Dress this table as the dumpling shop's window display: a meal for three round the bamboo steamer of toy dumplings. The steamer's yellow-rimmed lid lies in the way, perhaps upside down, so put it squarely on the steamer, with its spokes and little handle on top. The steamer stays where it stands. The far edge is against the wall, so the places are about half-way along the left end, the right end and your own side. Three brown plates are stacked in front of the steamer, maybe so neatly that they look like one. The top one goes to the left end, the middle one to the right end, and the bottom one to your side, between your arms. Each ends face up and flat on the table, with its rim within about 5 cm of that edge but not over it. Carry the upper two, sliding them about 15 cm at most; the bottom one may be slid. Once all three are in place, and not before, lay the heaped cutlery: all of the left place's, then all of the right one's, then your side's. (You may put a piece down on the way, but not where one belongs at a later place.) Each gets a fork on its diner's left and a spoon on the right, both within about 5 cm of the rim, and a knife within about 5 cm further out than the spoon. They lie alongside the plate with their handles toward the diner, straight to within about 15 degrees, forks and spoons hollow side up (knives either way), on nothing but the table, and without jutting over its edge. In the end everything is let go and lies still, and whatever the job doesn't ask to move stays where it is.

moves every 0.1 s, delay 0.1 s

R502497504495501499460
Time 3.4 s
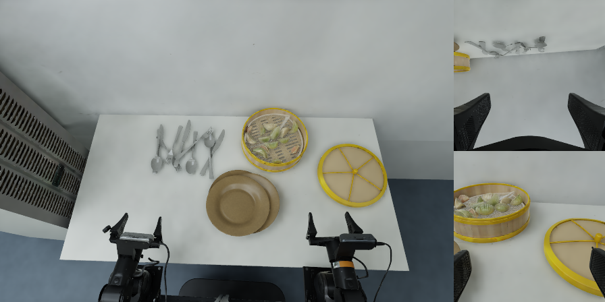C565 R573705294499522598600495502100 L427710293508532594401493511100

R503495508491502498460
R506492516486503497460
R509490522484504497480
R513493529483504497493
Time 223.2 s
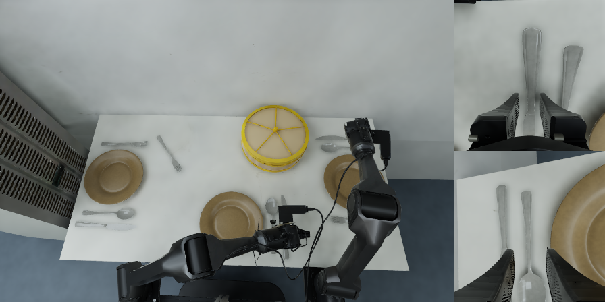C565 R613720358544586525495530405025 L544745285516597518401515505026

L498502500
L498488500
L497474500
L491468507501506503500
L486468514502512504500
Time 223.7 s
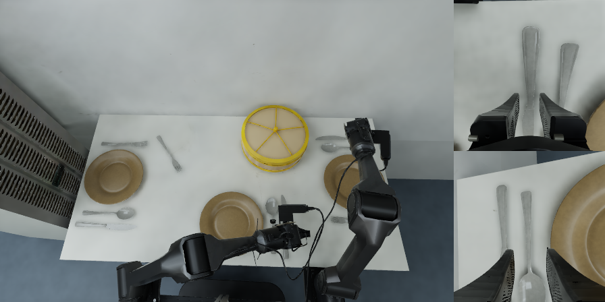C565 R613720358544586525495530405025 L543739286515597518401514506026

L479476520503519506500
L473482527503521507500
L468488528503523508500
L466492527503524509500
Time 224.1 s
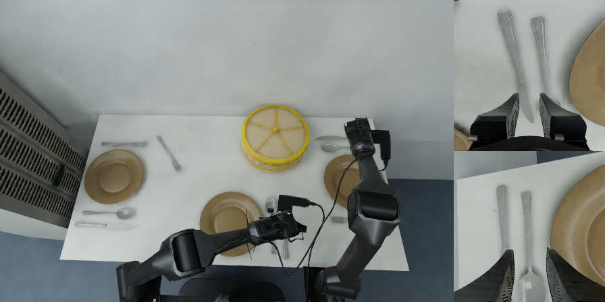C565 R613720358544586525495530405025 L536731293513598518404507528026

L464494525502524510500
L464494525502524510500
L462495524501524510500
L461496524501524510500
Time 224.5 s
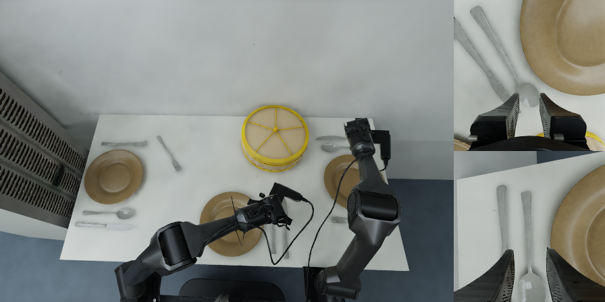C565 R613720358544586525495530405025 L525728302507598518415497553026

L473498516501516507500
L472499515500516507500
L468499517500517508500
L474500513500515507500
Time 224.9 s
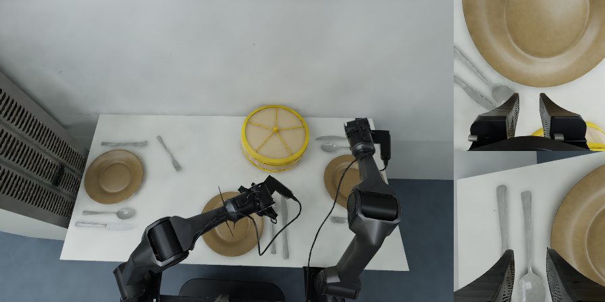C565 R613720358544586525495530405025 L515726308503598517428490569026

L470500516500515507500
L467499518500517508500
L471500515500515507500
L468500517500515508500
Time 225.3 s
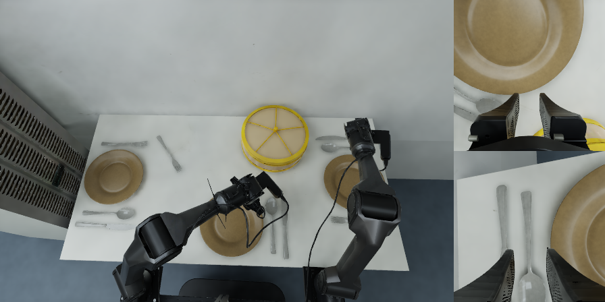C565 R613720358544586525495530405025 L506725314499599516442486581026

L465501519500516509500
L469501517500514508500
L466501519500515509500
L464502520500517509500
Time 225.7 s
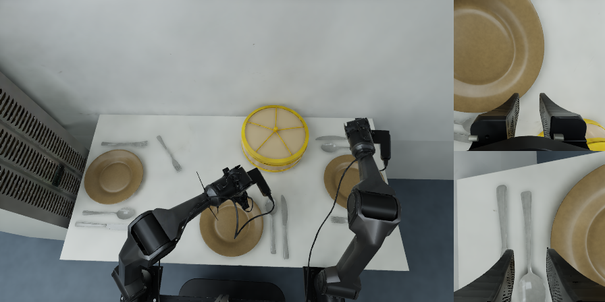C565 R613720358544586525495530405025 L498725319495598517455483588026

L468502518500515508500
L466502520500516509500
L465502523500516510500
L469503520500514509500
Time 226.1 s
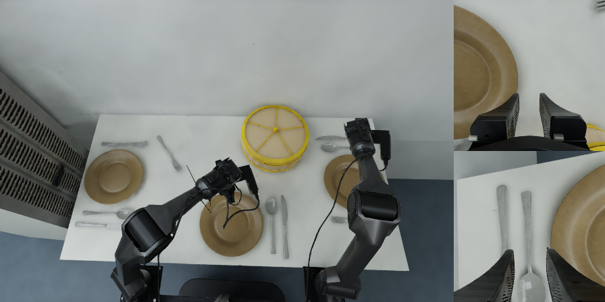C565 R613720358544586525495530405025 L487725327489598518475480595026

L467503522500515509500
L465505523500517510500
L469504521500515509500
L469505523500516509500
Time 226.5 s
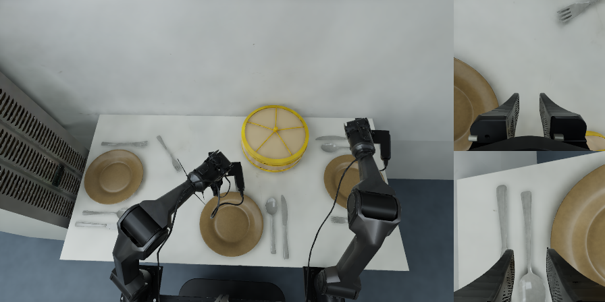C565 R613720358544586525495530405025 L477725334482596520494479597026

L468505526500517510500
L473506523500515508500
L472508525499516509500
L470509527499518510500
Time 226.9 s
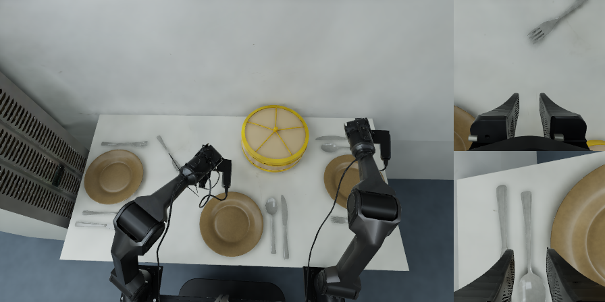C565 R613720358544586525495530405025 L468725341478595523511479597026

L475508523499515508500
L474507526499516509500
L472507529499518509500
L478506524500515507500
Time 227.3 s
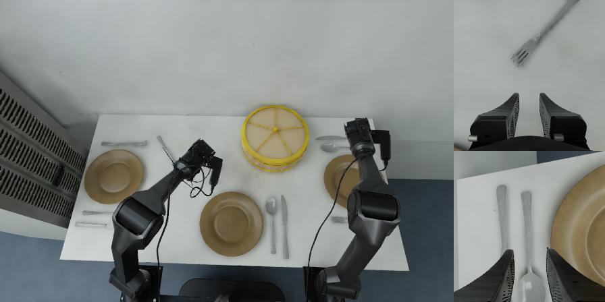C565 R613720358544586525495530405025 L459727348473593525530484594026

L476506525500516508500
L473506527499518510500
L479506522499515508500
L477507523498516508500
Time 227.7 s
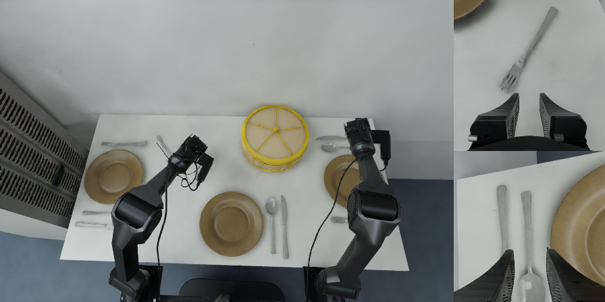C565 R613720358544586525495530405025 L451728355469591528548489587026

L474508526498518509500
L469509529497522511500
L466510529497523513500
L467511528497523513500
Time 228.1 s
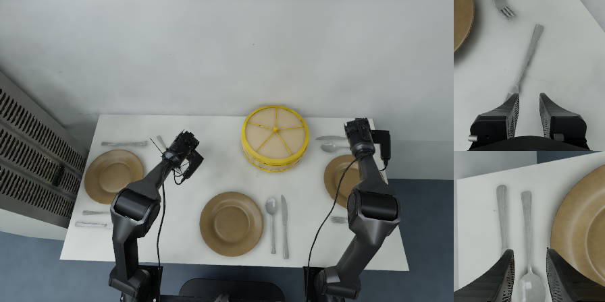C565 R613720358544586525495530405025 L442731362467589531565498576026

L469512527496523512500
L473513523496520511500
L476514520497518509500
L485518515498512506500
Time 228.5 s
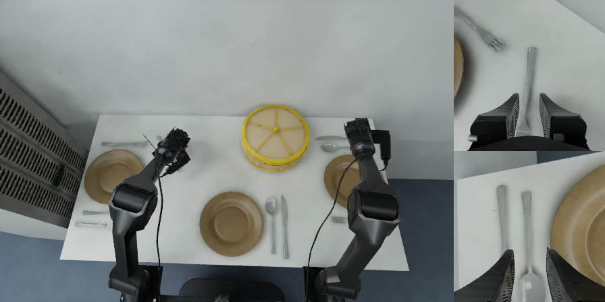C565 R613720358544586525495530405025 L434734369464587535580509560026

L492521510499508504500
L496522506499504502500
L497517503499503501500
L497516501
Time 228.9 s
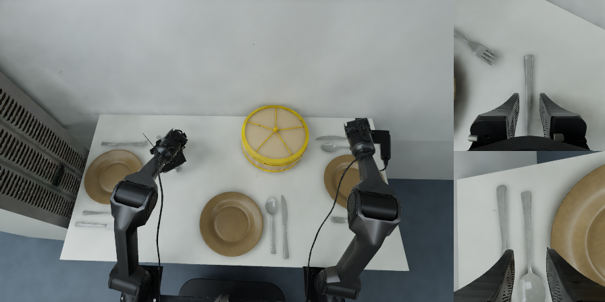C565 R613720358544586525495530405025 L432739371464586537583512554026

L497516500
L497517500
L497517500
L497517499
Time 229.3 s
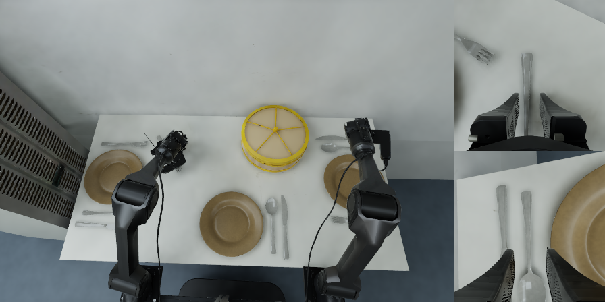C565 R613720358544586525495530405025 L432742372465586537584512553026

L497516499
L497514499
L497511499
L497509499
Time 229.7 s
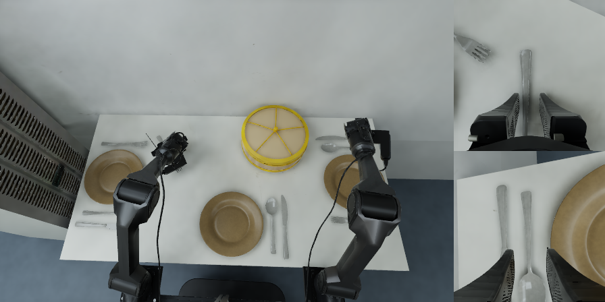C565 R613720358544586525495530405025 L432744372464586537584512553026

L497508499
L497508499
L498507499
L498506498
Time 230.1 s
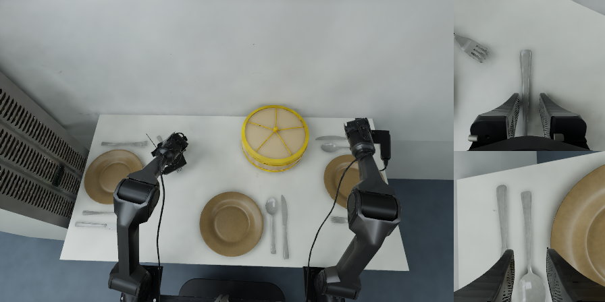C565 R613720358544586525495530405025 L432745372464586537584512553026

L499505498
L499505498
L499505497
L499505498499499500474
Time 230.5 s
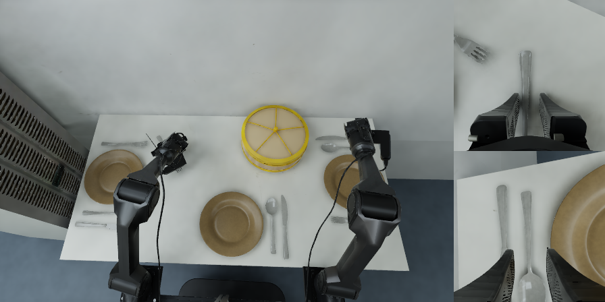C565 R613720358544586525495530405025 L432745372464586538584512553026

L499504498499499500475
L499504497499499501488
L498503496499499501492
L498503496499499501492
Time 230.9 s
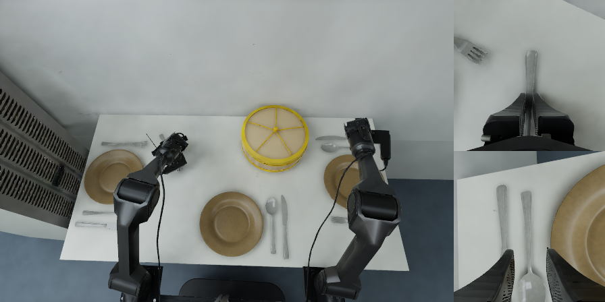C565 R613720358544586525495530405025 L432745373465585539584510553008

L499503497498500501492
L499503497
L499503497
L499503497
L499503497
L499503497
L499503497
L499503497
L499503497
L499489496
L499475495498499500492
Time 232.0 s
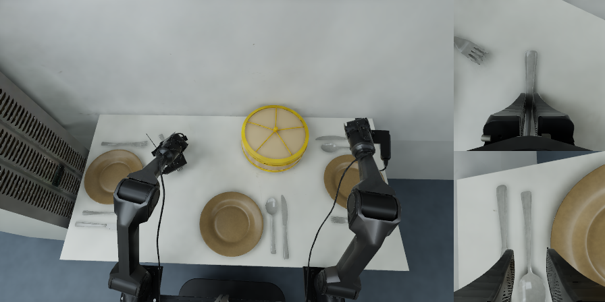C565 R613720358544586525495530405025 L432745373465585539584510553008

L501473487498493498492
L505472482500486494492
L510474480503481492492
L512479477503478491492
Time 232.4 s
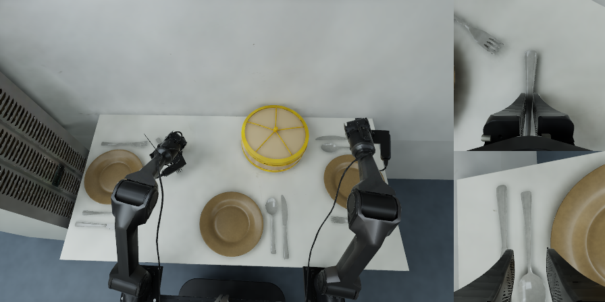C565 R613720358544586525495530405025 L430741366463588530577511563008

L514483473502476491492
L516485472502476491492
L516486471503476492492
L516486471503476492492
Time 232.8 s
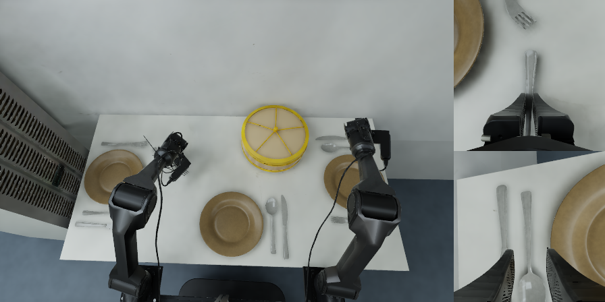C565 R613720358544586525495530405025 L433741357463591519558506581008

L516486470503475493492
L516486470502475493492
L516487469502475493492
L516487469502475494492
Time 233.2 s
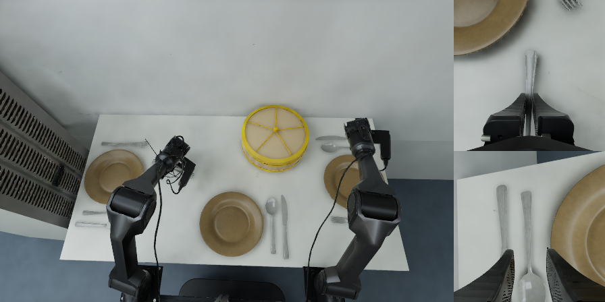C565 R613720358544586525495530405025 L435740346464593509533504594008

L516487469502475494492
L516487469502475495492
L516487469502475494492
L516487469503475494492
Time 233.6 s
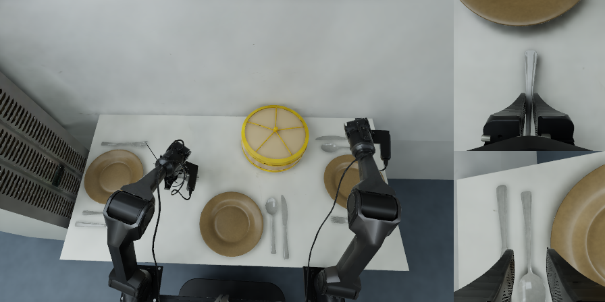C565 R613720358544586525495530405025 L437739335466594498505504600008

L516488469502475494492
L516488470502475494492
L517489472502476494492
L517489473502476494492
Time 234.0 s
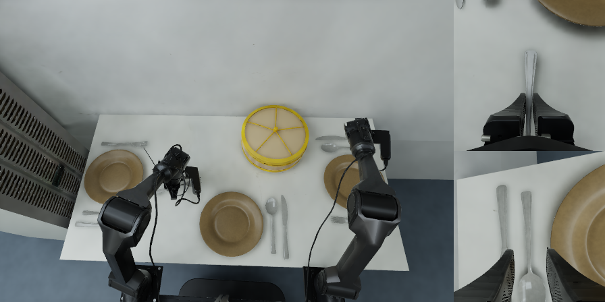C565 R613720358544586525495530405025 L440738324472595489476504597008

L518489474501476493492
L518489475501475493492
L519490476500475493492
L519490477500475493492
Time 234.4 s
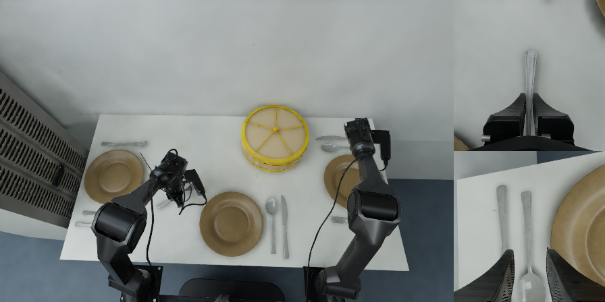C565 R613720358544586525495530405025 L444738314481596481450507586008

L519490478499476493492
L519490479499476493492
L520490480498476494492
L520490481497475494492
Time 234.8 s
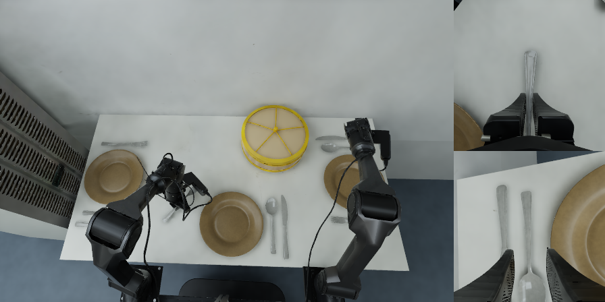C565 R613720358544586525495530405025 L448738306492596474429513569008

L520490482497475494492
L519490482496475495492
L518490483495476495492
L519490483495476495492
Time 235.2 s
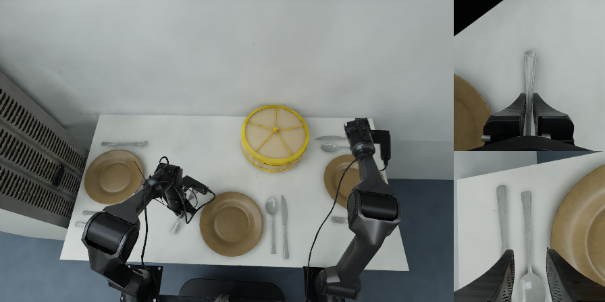C565 R613720358544586525495530405025 L453737299503594467413519546008

L519490483494476496492
L519490484493476496492
L518492486493479497492
L516494487494481497492
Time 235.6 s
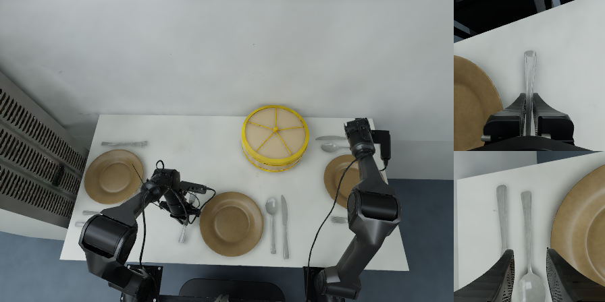C565 R613720358544586525495530405025 L457737292514591460405523520008

L513500491496487498492
L510505496498492498492
L508507501500496498492
L506508503501498498492
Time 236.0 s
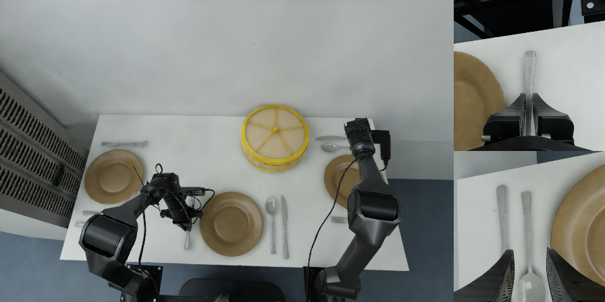C565 R613720358544586525495530405025 L459739288518588456403524507008

L505507505502499498492
L505506505503500498492
L505505506503500498492
L505504506503500497492
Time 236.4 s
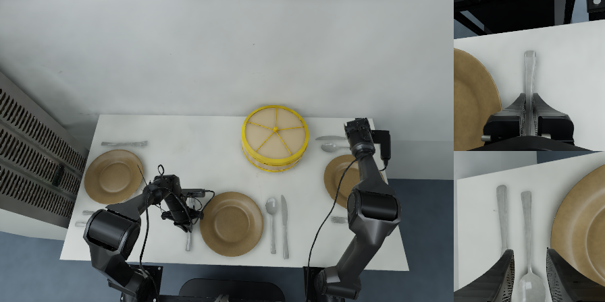C565 R613720358544586525495530405025 L459743288519588456403523505008

L505505505503501497492
L505503505503501498492
L505501506503501498492
L505500506504501498492
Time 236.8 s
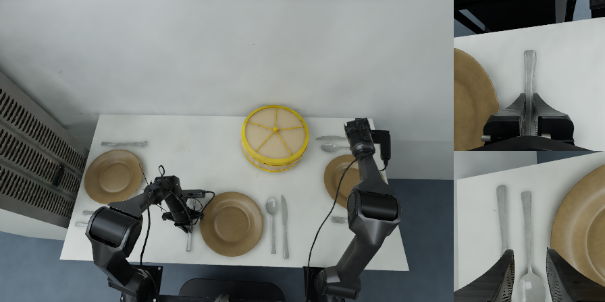C565 R613720358544586525495530405025 L459744287519587455403524505008

L504499506504501498492
L504499506504501498492
L504498506504501498492
L504498506503501499492
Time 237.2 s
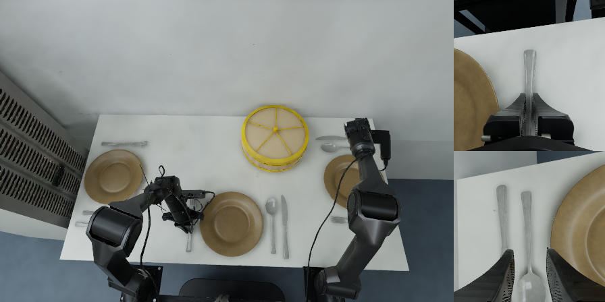C565 R613720358544586525495530405025 L459745287520587455403524505008

L503498505503500499492
L503498505
L502499505
L502499503
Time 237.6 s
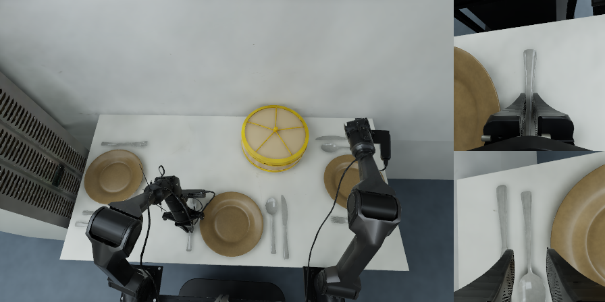C565 R613720358544586525495530405025 L460745288520588457403525505008

L501499501
L501499501
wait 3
L500499500500500500518
L500499501500500500518
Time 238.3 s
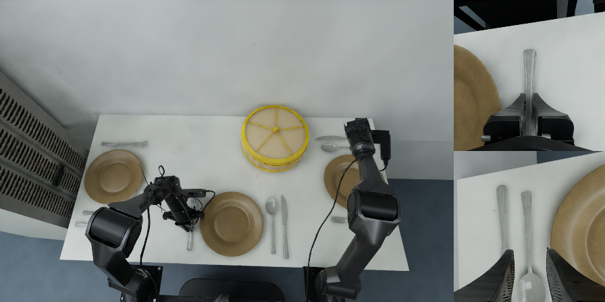C565 R613720358544586525495530405025 L460745289521588458403525505012

L500499500500500500513
L499499498
L499499497
L499500497
L499488497
L499475497
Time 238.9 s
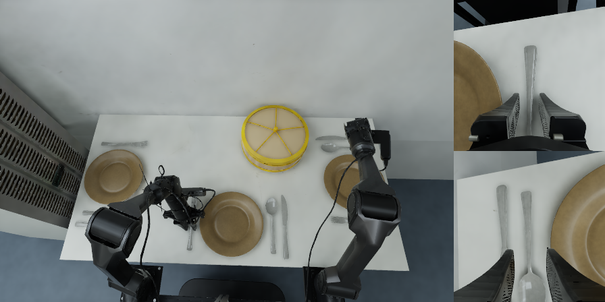C565 R613720358544586525495530405025 L460744290521589459403526506025

L496466496502501500500
L492462496506501500500
L488466496511501499500
L486471496515501499500
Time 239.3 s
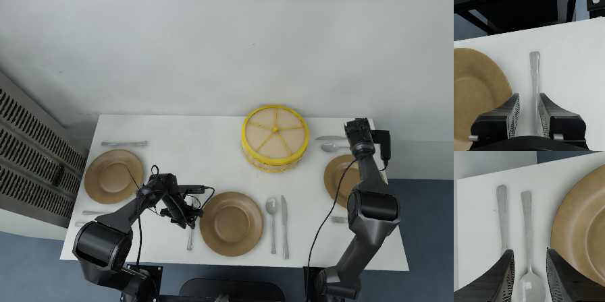C565 R613720358544586525495530405025 L460733290522591465404527509025

L486481496517501499500
L488488498518500499500
L490493503520500499500
L492494506521501499500
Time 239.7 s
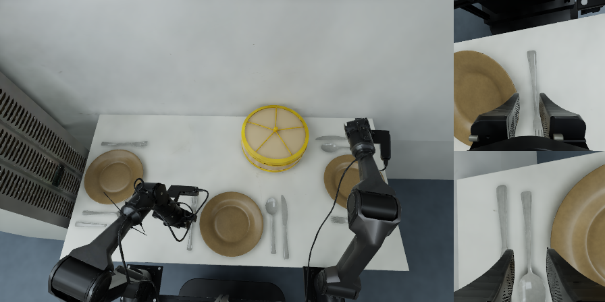C565 R613720358544586525495530405025 L457725289525596485405527517025

L491492505521502499500
L490488503521502499500
L492492501514501499500
L495498500507501500500
